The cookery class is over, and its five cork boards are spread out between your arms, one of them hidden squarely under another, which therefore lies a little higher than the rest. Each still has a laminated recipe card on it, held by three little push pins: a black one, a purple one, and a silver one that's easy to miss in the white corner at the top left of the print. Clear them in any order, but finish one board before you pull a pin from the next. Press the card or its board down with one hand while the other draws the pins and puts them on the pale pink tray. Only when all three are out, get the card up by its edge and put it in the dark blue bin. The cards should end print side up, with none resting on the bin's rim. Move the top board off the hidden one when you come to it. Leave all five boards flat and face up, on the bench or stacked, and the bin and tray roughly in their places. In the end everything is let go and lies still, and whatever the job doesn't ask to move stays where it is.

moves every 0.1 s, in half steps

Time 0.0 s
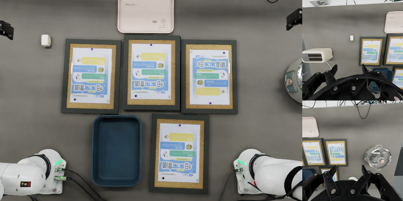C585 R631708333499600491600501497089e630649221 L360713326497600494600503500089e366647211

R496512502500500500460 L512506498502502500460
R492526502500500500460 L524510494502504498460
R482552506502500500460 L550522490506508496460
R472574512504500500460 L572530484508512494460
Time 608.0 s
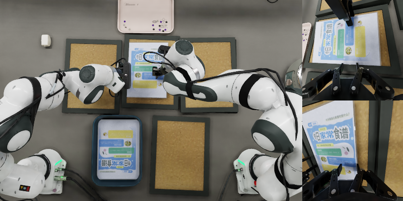C585 R512807307479597484598519489056e598675252 L467811310535592516500516401050e388669251

R466452494484484530500 L496522494
R464450492488480530500 L496522494
R464450492490478530500 L496522494
R464448490494476530500 L496522494
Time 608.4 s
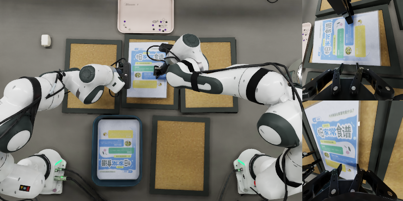C585 R512805306472593476596528497056e602676255 L467811310535592516500516401050e388669251

R462446490496476530500 L496522494
R460442490498478530500 L496522494
R460440490498478530500 L496522494
R458436492500482530500 L496522494
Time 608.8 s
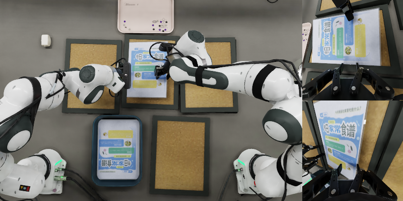C585 R512802306466590471593537506056e606676257 L467811310535592516501516401050e388669251

R456432492500486532500 L496522494
R452428492504494532500 L496522494
R452424490506500532500 L496522492
R456422490510506528500 L496522492
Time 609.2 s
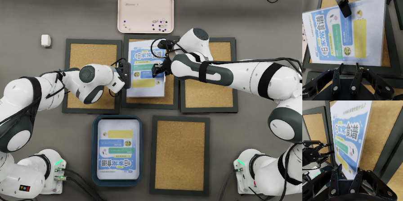C585 R505795307455585471587549508056e609675258 L467811310535592516501517401050e388669251

R470426486512510522500 L496522492
R480424486516516516500 L496522492
R488420484520520512500 L496522492
R490418480522522506500 L496522492
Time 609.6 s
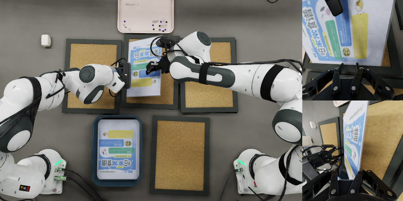C585 R497788309444581481582557502056e610673256 L467811310535592516501517401050e388669251

R494418478524524502500 L496522492
R496426476522522498500 L496522492
R496436478520522496500 L496522492
R500448478516516496500 L496522492
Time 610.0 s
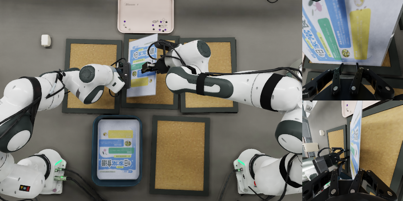C585 R492780309441581494581559499056e609668251 L467811310535592516501517401050e388669251

R504458480512514496500 L496522492
R516468484508508496500 L496522492
R526476488506506494500 L496522492
R530478490506504494500 L496522492
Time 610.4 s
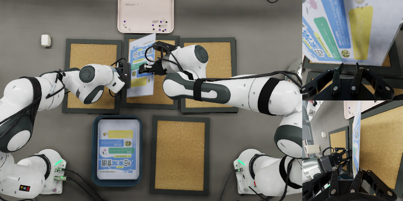C585 R490779308441581498581559498056e607667249 L467811310535592516501517401050e388669251

R530478490506504494500 L496522492
R528476488506504496500 L496522492
R526474486506504496500 L496522492
R524474486504502496500 L496522492
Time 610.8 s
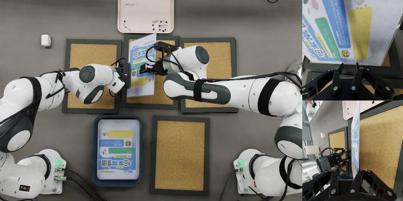C585 R491779307441581499581559497056e608666247 L467811310535592516501517401050e388669251

R520474490504502496500 L496522492
R514476496 L496522492
R508480500 L496522492
R502490502 L496522492
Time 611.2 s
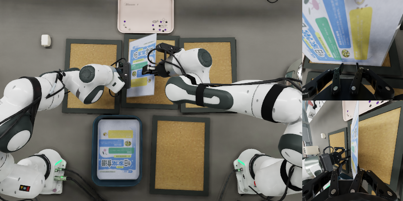C585 R494775306443582501582557498056e608663244 L467811310535592516501517401050e388669251

R498498504 L496522492
R496504504 L496522492
R494506502 L496522492
R494506502 L496522492
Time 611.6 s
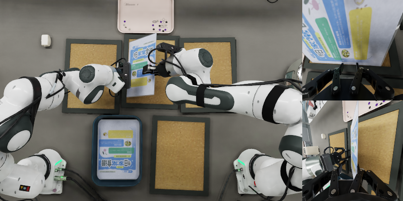C585 R494775306443582502582557498056e608662243 L467811310535592516501517401050e388669251

R492504500 L496522492
R492504500 L496522492
R492504500 L496522492
R492504502 L496522492
R492502504 L496522492
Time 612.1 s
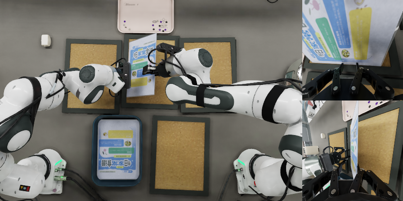C585 R494776306443582501582557497056e608663243 L467811310535592516501517401050e388669251

R492500504 L496522492
R492498504 L496522492
R494498502 L496522492
R496498500 L496522492
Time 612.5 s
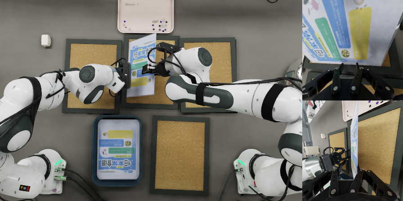C585 R493776307443582501582557497056e608663244 L467811310535592516501517401050e388669251

L496522492
L496522492
L496522492
L496522492
L496522492
L496522492
L496522492
R502500500502498500460 L496522492
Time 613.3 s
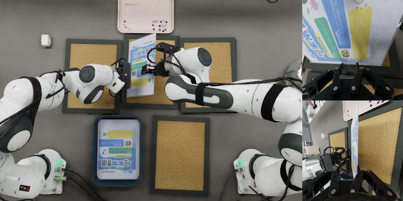C585 R493775306442582501582558497055e608663244 L467811310535592516501517401050e388669251

R502500500502498500460 L496522492
R502500500502500500460 L496522492
R502500500500500500463 L496522492
R504500502500500500480 L496522492
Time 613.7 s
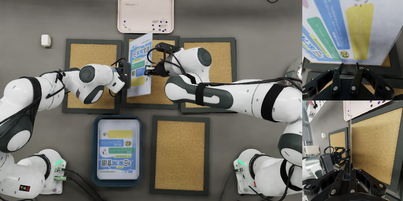C585 R493775306442582501582558498015e608663244 L467811310535592516501517401050e388669251

R504500502500500500486 L496522492
L496522492
L496522492
L496522492
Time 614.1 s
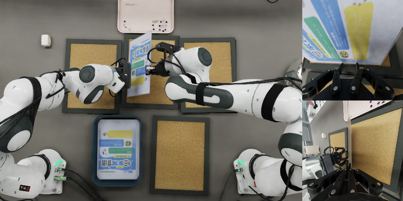C585 R493775307442582501582558498002e608663244 L467811310535592516501517401050e388669251

L496522492
L496522492
L496522492
L496522492
R508496496 L496510492
R516488498 L496498492
R516488498 L496472492
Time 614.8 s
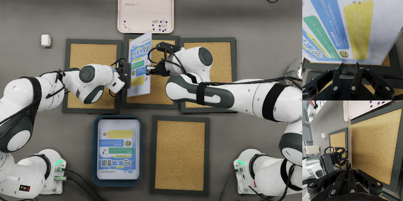C585 R494775307442582501581558498002e609663244 L467811310535592516501517401050e387669250

R516488498 L494448492
R512478496 L482428490492490504538
R510468494 L466408490488480506538
R508438492 L442406488486468510538
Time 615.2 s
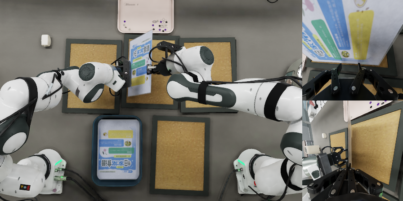C585 R494774307442581500581558499002e610662244 L467807311534593514505513401069e386667248

R508412494 L426408482484460512526
R508414496 L432428474488466510514
R506404486 L424438468488466510500
R502402476498506498499 L418446466486464510500
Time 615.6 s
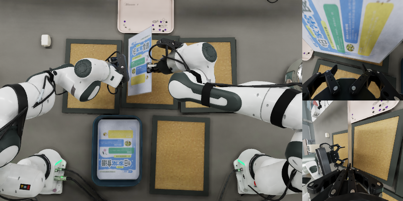C585 R494764307442582500582558501002e611659238 L461799311529595514522508403089e384661241

R500412474498506500499 L420454468488466510500
R494416456498508500499 L420452470488466512500
R490422440498508500499 L420450470488466512500
R490428430496508498499 L422448468488464510500
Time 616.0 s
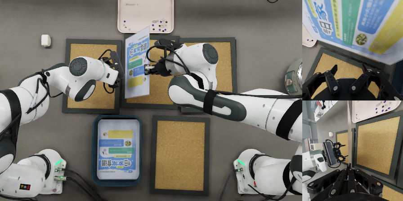C585 R492753301442581500581558501002e612655231 L453796310523597513537504407089e382657235

R490436416498508498499 L420444466488462510500
R490442410498508498499 L414442462488458512500
R496456424498508498499 L426448462490464510500
R500464440498508498499 L422446462490462510500
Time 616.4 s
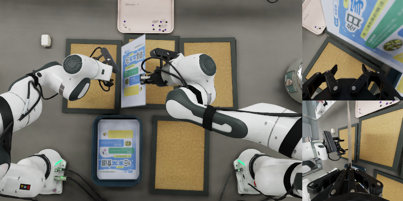C585 R488747290442581499581558502002e612651222 L444791310517598511553501415089e380654229

R504470456498508498499 L416444460488458512500
R508476472498508498499 L408442458486452512500
R508480484498510500499 L402438459486448512500
R508482490498510500499 L406438459486450512500
